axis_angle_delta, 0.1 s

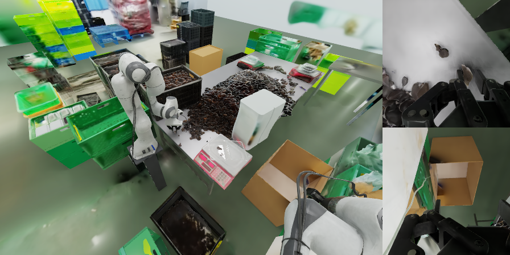R 345 -440 399, 48 2 -88, 0 100 2, 87. L 254 508 19, -8 -10 -99, -78 62 0, 25. Camera -131 -254 994, 40 54 -74, 80 -60 0

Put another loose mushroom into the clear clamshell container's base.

right gripper: 8.7
left position: 0.4 -0.8 -0.2; rotation: -0.75 0.64 -0.18 0.4; gripper: 2.6
